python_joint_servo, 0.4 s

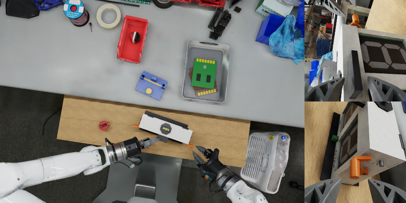R joints -28 24 -3 -137 22 -7 24, 294 -189 15, 46 60 -65, 87 -16 47, 27. L joints -12 -27 64 -129 20 5 31, 322 -19 14, 42 -88 -23, -23 14 -96, 25. Camera 419 25 1004, 6 1 -100, 15 -99 0
right.servo_j([-0.497, 0.427, -0.046, -2.399, 0.392, -0.130, 0.426])
right.gripper.move(0.027)
left.servo_j([-0.203, -0.472, 1.125, -2.254, 0.353, 0.094, 0.544])
left.gripper.move(0.025)

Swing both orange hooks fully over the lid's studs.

right.gripper.move(0.028)
left.servo_j([-0.561, -0.048, 1.355, -2.349, 0.398, -0.162, 0.209])
left.gripper.move(0.026)
